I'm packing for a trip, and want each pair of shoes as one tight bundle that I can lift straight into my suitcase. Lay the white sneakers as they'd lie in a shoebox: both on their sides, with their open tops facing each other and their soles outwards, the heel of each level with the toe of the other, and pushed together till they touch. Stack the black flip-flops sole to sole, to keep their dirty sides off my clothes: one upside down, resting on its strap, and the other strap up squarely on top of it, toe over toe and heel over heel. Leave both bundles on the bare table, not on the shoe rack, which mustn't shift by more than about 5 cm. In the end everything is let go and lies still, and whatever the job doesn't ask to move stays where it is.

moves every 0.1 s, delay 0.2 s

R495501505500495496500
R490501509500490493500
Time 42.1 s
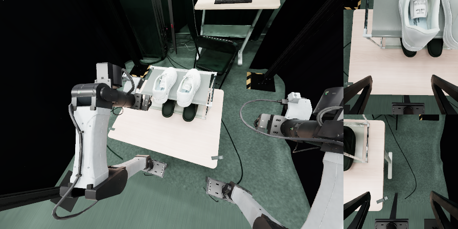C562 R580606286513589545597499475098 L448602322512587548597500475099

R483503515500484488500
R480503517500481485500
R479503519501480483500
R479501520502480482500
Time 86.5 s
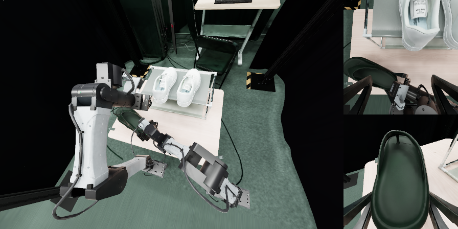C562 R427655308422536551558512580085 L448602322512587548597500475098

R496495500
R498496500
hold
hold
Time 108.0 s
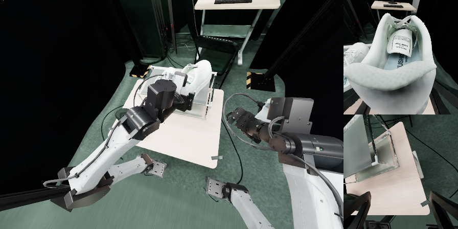C562 R554612293490581558580541455097 L501588321549544575586490450083

R496508500504485492500 L485493459492513500490
R496509500504484492500 L482493452491515500490
R496508500503487493500 L485491459493513499490
R496508500504486493500 L483493458493513499490
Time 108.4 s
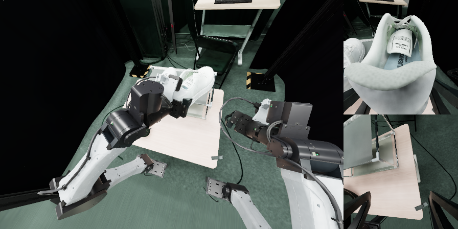C562 R554613293490579561588535469097 L496585309558549565579484441083

R496509500504486492500 L483499456492513500490
R496510499505484492500 L481504451490514502490
R497508500504487493500 L485504458492512502490
R497508500504486493500 L486510459491513503490
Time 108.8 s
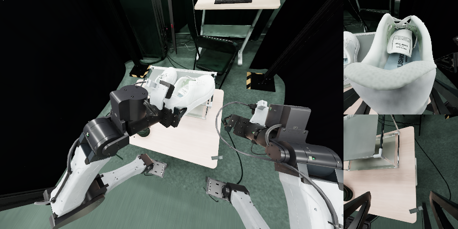C562 R553614292488577563594530481097 L491584299564553556574480436083

R496508501505485492500 L486518459489513504490
R496510500505484491500 L486523459488513505490
R495510499506483490500 L487533461486512507490
R495509500506482490500 L489542465484512509490
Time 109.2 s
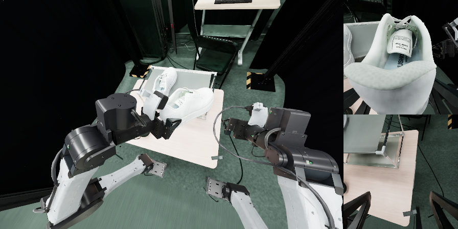C562 R553615292487575565597523492097 L487586291566558548570477432083

R496508500506482490500 L491546470483511510490
R496508500506482490500 L495552477482510509490
R495509500506482490500 L499553481481509508490
R494510499506482491500 L502551483481509506490
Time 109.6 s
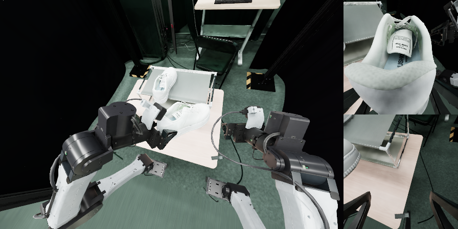C562 R552616291485572567599512510097 L483599284563569535568473431083

R494509499506482491500 L509547487482510503490
R495509499506482491500 L515545492483510500490
R494509499506482491500 L520545497483510497490
R494509500504486493500 L518531497487509495490
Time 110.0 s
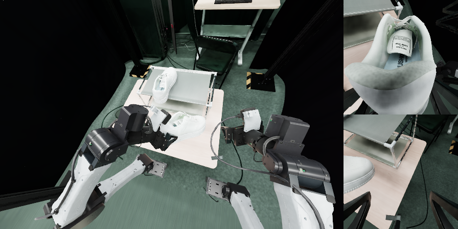C562 R552617291482570569597503523097 L484612284559577524568468434083

R494509499504485493500 L523524501488509492490
R494510499505484492500 L530520502488511488490
R494511498505483492500 L533522503487511487490
R493513497506481490500 L536522505486513485490
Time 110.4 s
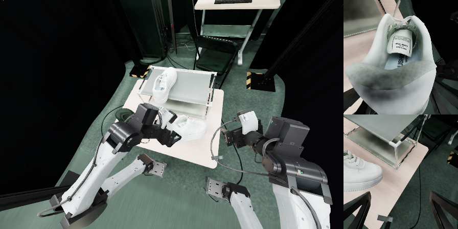C562 R551619290479568570593491536097 L490623289562577514564459435083

R493512497507480489500 L537517504487513482490
R493511498506482491500 L531508500489512483490
R493511497507481490500 L521501493491511486490
R492513497508479489500 L512495486493509489490
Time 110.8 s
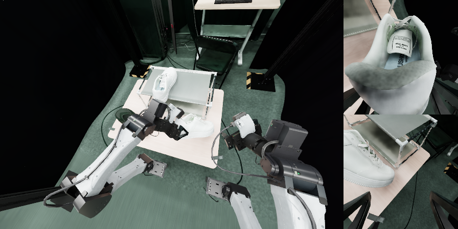C562 R551621290476566571585479549097 L499630295570572505557449435083

R491516496509476487500 L507496483493508492490
R491516495509475487500 L504498481492507494490
R490515496510474486500 L502500481491507495490
R490515495510474486500 L502501480491507495490
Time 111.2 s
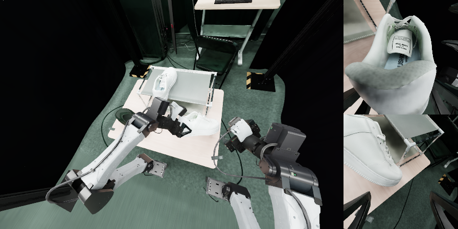C562 R550624289472564571573466560097 L501629296573569505554448434083

R489515494510473486500 L501501481491506496490
R490516494510473486500 L501502483492505497490
R489516494510474487500 L501499487494504498490
R489516494509476489500 L501498491496503498490
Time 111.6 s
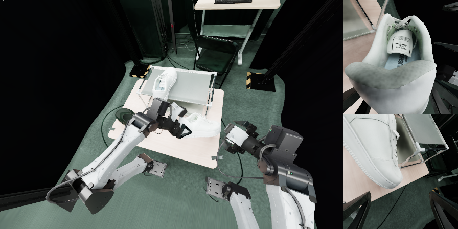C562 R549626288466562570551449570097 L501630293574567499550444435083

R490515494507480492500 L501498495498502498490
R491514494506481493500 L501498498
R491515494506482493500
R490517493505482493500
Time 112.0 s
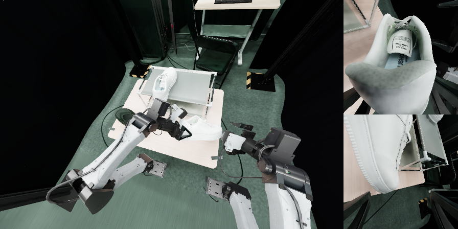C562 R548629287461561569528436572097 L501629291575565495547440435083

R491515494503486497500
R492512495501490500500
R494510496499494502500
R494510495498495503500
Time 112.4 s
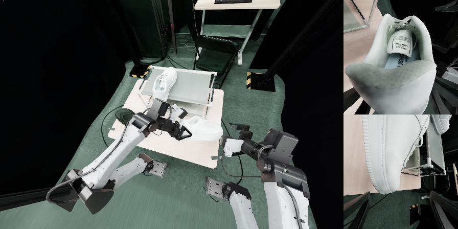C562 R547630286458560568516431571097 L501629291576565494547440435083

R494510495497496504500
R494510495496497505500
R494509495496498504500
R496506496497499503500
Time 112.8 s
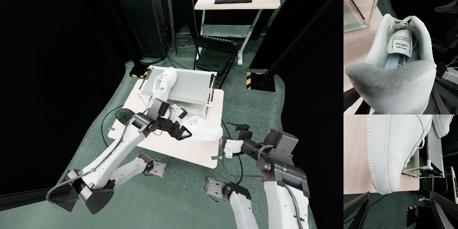C562 R547632286455560567514431571097 L501629291576565495547440435083

R497503497
R498501498
hold
hold
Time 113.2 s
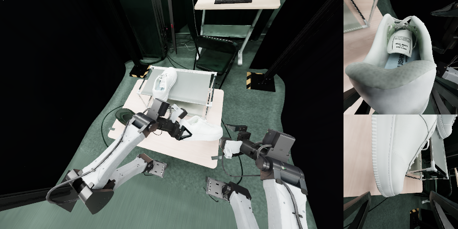C562 R546633285454560565515432572097 L501629291576565495547440435083

hold
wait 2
R498499496499503500500
R497499492497505500500
R492502492495508499500
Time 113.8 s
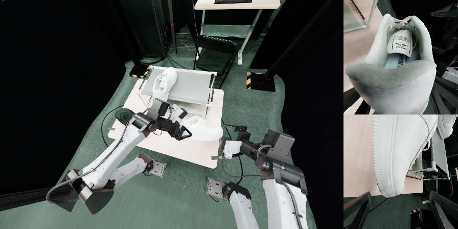C562 R546633285454560565515433573097 L501629291576565495547440435083

R488507494494511499500
R487517506494510499500
R493520517496510498500
R501514523500509498500
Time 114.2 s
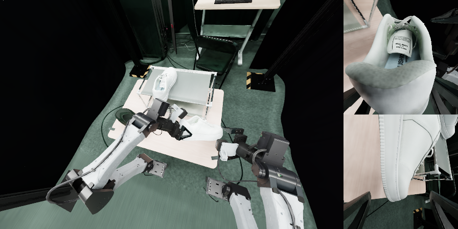C562 R539635282455563563518437576097 L501629291576565495547440435083

R504511525502508497500
R503507524504506497500
R500505522504504497500
R500503520505504497500
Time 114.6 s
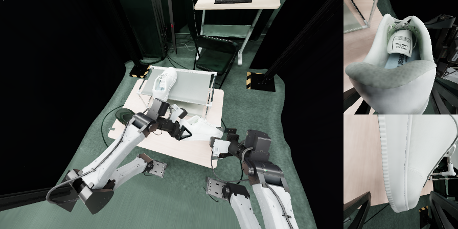C562 R537641286457566562521441578097 L501629291576565495547440435083

R502501517505504497500
R502501515505503497500
R502500515504503498500
R501501515504503498500
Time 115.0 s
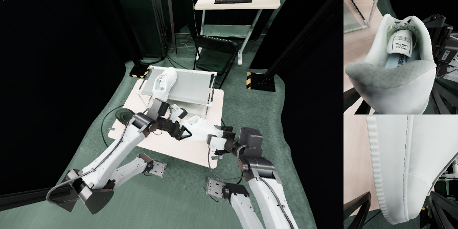C562 R536643289458566563522440577097 L501629291576565495547440435083

R500502514504503498500
R501501513504502498500
R502499511504502498500
R503497510504502497500
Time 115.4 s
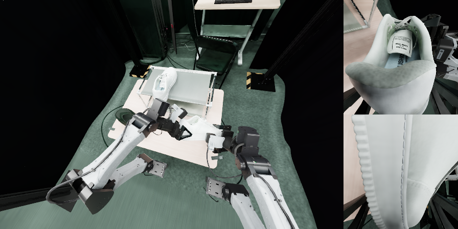C562 R535645291458565563522440577097 L501629291576565495547440435083

R503496508504502497460
R503496507503502498460
R503497506503502498460
R502498504502501498460
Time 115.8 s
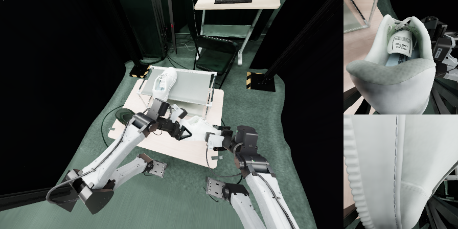C562 R536645292459565565523439576066 L501629291575566494547440435083

R502498504502501498460
R502499504502501498460
R501499503
R501499503
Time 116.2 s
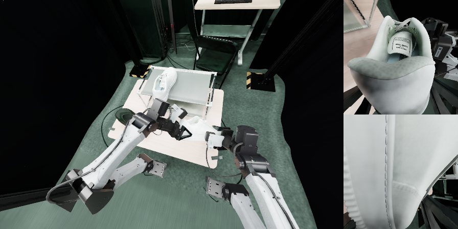C562 R536645293460564565522438575066 L501629291575565495547440435083

hold
hold
L500500499499500500515
L500500499499500500515
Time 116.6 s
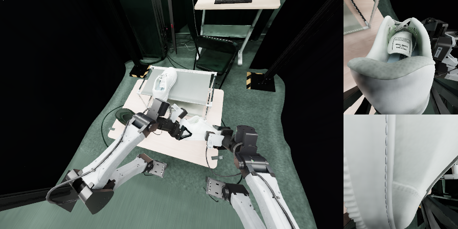C562 R536644293461564566522437574066 L501629291576565496547441434083

L499500498499500500514
R498495501 L497505497498499503500
R498493501 L497505497498500503500
R498493501 L497505497498500503500
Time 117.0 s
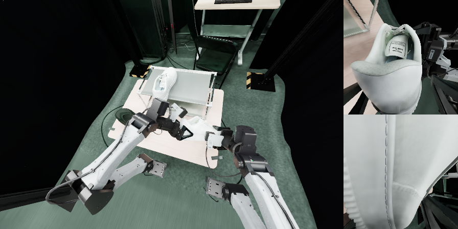C562 R536646293463566565522438575066 L502628292577563496546440434098

R498493501 L493502498498500503500
R498493501 L489498498498500503500
R498493502 L479489499
R498493502 L472483499
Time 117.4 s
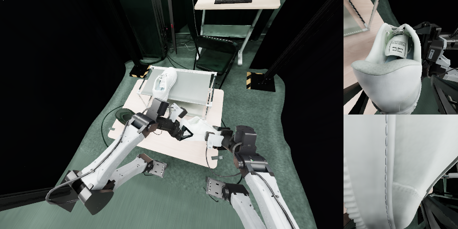C562 R536646293463566565522438576066 L500626292577564497547440435098

R498493502 L465479496499501502500
R498493502 L462478492498503503500
R498494502 L472489488496504503500
R498495502 L485499486495505503500
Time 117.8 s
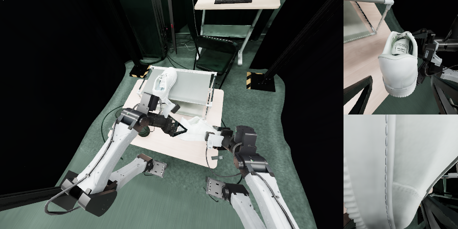C562 R536646293463566565522438575066 L492618295577563502549442435098

R498496502 L495510486493506503500
R499496502 L498510490493504503500
R499496502 L499509493495503502500
R500496503 L499507495496502502500
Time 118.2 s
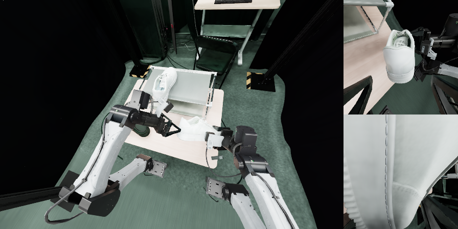C562 R536646293462565565522438575066 L488616293577564499548442434098

R500496503 L499506497497501501500
R501498502 L500505498497501501500
L500504499
L500503499
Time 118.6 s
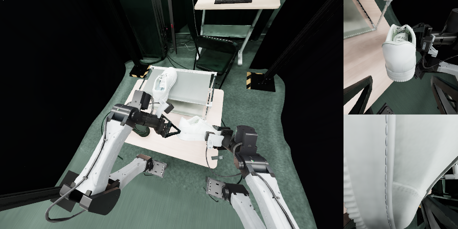C562 R536644293461564566522437574066 L488617292576565496547441435098

hold
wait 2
R497504498494501498490 L495500507504495501500
R493507496488502496490 L490499515509491502500
R491510493481503493490 L484496524515486504500
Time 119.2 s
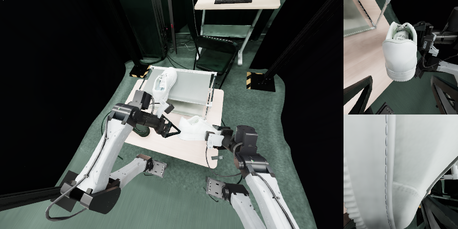C562 R536644293461564566522437574066 L488618292576565495547440435098

R492515488476506490490 L479494531520482506500
R495520482472508488490 L477495536521480507500
R498523477470509486490 L476496539521479507500
R499523474470510485490 L475495542521478507500
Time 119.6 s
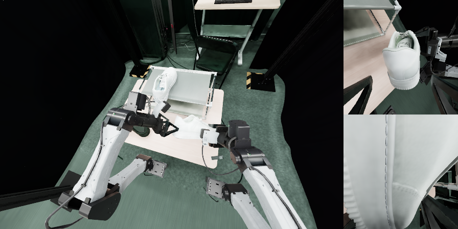C562 R528644293464577553518450585066 L483616298573566517558453433098

R500523471470510483490 L474494544522478507500
R499521468470509482490 L473490545523478507500
R500519465470509481490 L472488545523477507500
R500517463471509481490 L471485546524477506500
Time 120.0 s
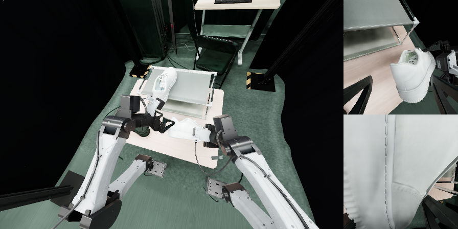C562 R523647289475591534518470594066 L476616308564565540571468438098

R500516460471509480490 L470484547525476506500
R500515458471508479490 L469481548525476505500
R500514456471508478490 L469478550526476505500
R506517461476507480490 L469474548526477504500
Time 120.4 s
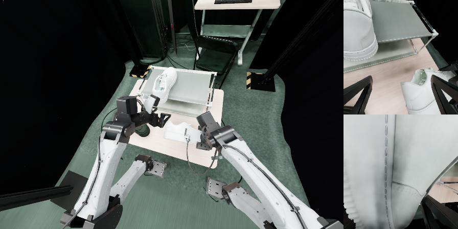C562 R517649283485598516520488597066 L471616316553561559582481445098

R513519467481505482490 L471473544524479503500
R518519473485504484490 L473472537522481502500
R519515478488501486490 L479474529518484501500
R518517480491499488490 L484478520513488501500
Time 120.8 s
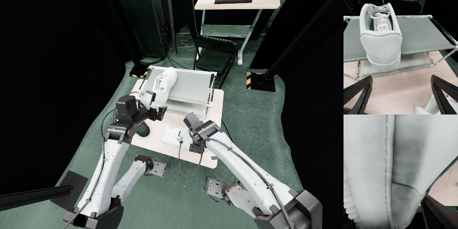C562 R513653277494600501526501597066 L464614328539550577590495457098

R518518481492498489490 L488482514510491500500
R519520481492498489490 L490485511508493500500
R519520481492497489490 L492487509507494499500
R518519482492497489490 L492488508506494499500
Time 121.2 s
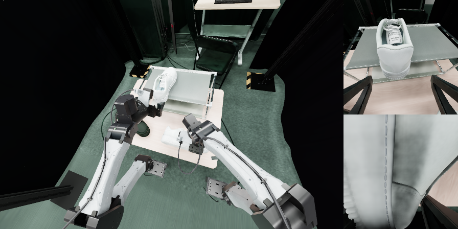C562 R513655277494600500527502596066 L463612330536547581592497460098

R518520483492497489490 L492489508506494499500
R518520483493497489490 L493490506505495499500
R519519482493497489490 L495493504503497500500
R519516482493497489490 L497495502
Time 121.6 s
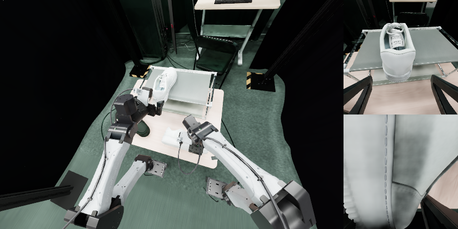C562 R512658277494600500528502596066 L461610332533543584593498464098

R519513482493497489490 L499497500
R519511482492497489490 L500498499
R519511481492497489490 L500498499
R519511481492497489490 L501498499
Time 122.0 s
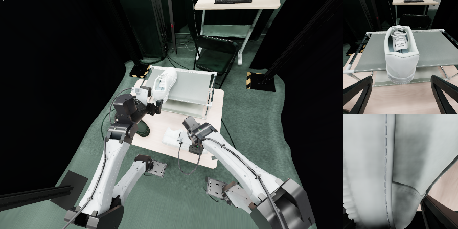C562 R512659277494600500528502596066 L460609332532543585594499465098

R519511481492497489490 L501498499
R518509482492497490490 L501498499
R515505485493497492490 L501498499
R510501489495497495490 L501498500
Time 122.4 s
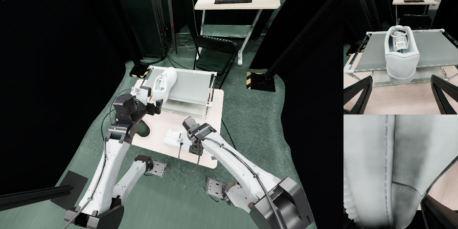C562 R515661275500600496527504596066 L460609332532543585594499465098

R506500493497498497490
R503500495
R501500497
hold
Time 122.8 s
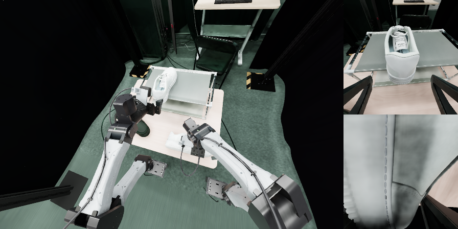C562 R517662273504600493526505596066 L460609332532542585594499465098

hold
hold
hold
hold
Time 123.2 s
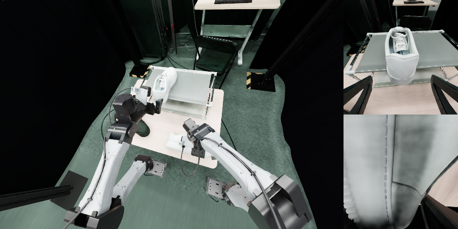C562 R517662272504600493525506597066 L460609332532542585594499465098

R500500500500500501527 L501505503500499500500
R499500500500500501527 L503508507501499500500
R499493501500500501523 L505515515502498500500
R500487501 L507523521503498500500
R500472502 L508527525502498500500
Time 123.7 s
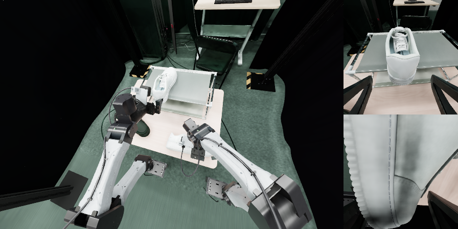C562 R517662272504600492525506597091 L461609334531541586594500466098

R500460503 L507523525502498499500
R501465501 L505512520504498499500
R503467497500501499506 L504507515504499499500
R506472494498501498506 L504507511503499499500
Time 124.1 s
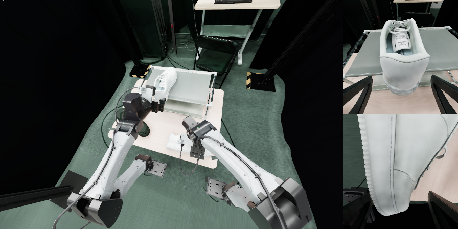C562 R515653275502600495525505597092 L463617340530542586594500467098

R505472496 L504509509
R504474497 L504511508
R504479496 L503512506
R505483496 L503511505
